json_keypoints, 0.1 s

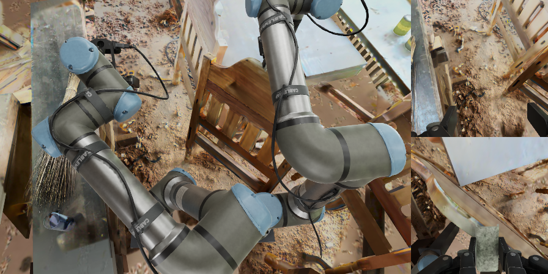R 457 -249 217, -16 15 -97, -8 -99 -14, 31. L 374 264 210, 48 1 -88, -2 -100 -2, 88. Camera -187 12 870, 48 -3 -88, -4 -100 2
{"right": {"points": [477.1, -267.0, 333.7, 459.5, -223.6, 220.3, 455.2, -274.0, 213.1]}, "left": {"points": [316.0, 262.7, 314.8, 372.7, 210.6, 208.2, 374.4, 318.2, 210.8]}}

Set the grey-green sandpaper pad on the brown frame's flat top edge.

{"right": {"points": [476.2, -266.6, 330.0, 457.4, -238.7, 214.4, 455.7, -258.7, 211.6]}}
